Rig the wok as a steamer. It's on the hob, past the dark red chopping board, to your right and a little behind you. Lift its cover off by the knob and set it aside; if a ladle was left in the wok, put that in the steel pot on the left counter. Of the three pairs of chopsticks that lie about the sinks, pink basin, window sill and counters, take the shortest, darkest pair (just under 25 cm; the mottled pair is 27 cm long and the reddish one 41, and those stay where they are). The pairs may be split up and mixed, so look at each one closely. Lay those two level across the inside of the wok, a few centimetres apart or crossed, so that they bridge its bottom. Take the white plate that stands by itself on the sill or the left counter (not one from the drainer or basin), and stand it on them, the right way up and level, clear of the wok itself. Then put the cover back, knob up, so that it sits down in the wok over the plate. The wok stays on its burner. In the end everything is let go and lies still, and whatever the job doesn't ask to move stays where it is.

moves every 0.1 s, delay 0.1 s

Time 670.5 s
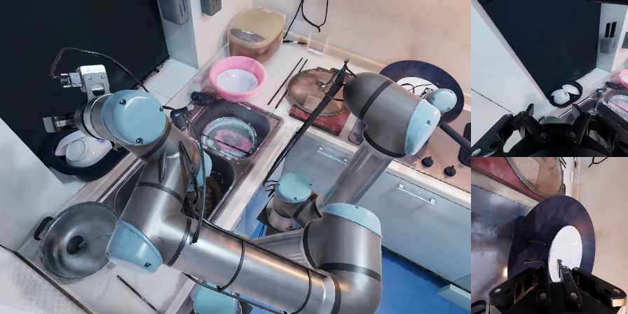C556 R686740476527575561532434567022 L418629360437559550576536554087

R442450534487491508540
R441451539486491509540
R442454540486491509530
R457467529490493507515
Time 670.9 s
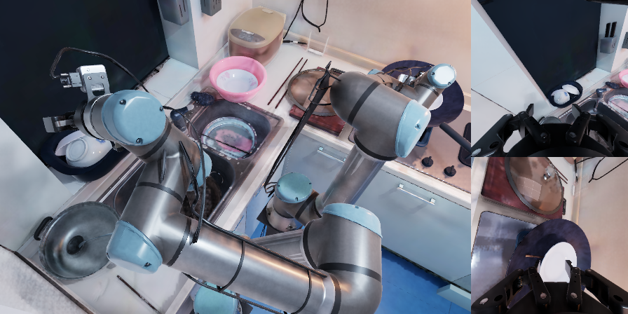C556 R673728484518582554531443576062 L418629360437559550576536554087

R471478519493496504513
R484489510496498502509
R492495505
R496499502
